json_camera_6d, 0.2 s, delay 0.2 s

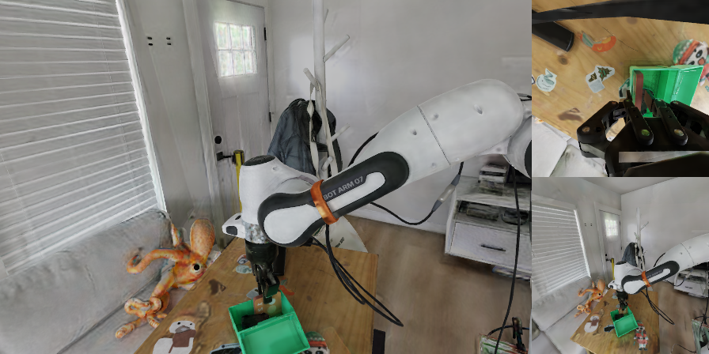R -2 288 714, 6 93 35, 38 31 -87, 29. Camera 597, -6 -93 -36
{"arm": {"position": [-0.002, 0.288, 0.714], "rotation": [0.925, -0.186, 0.332, 0.376, 0.307, -0.874], "gripper": 0.029}}

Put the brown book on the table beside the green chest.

{"arm": {"position": [0.001, 0.286, 0.711], "rotation": [0.924, -0.190, 0.331, 0.376, 0.313, -0.872], "gripper": 0.000}}
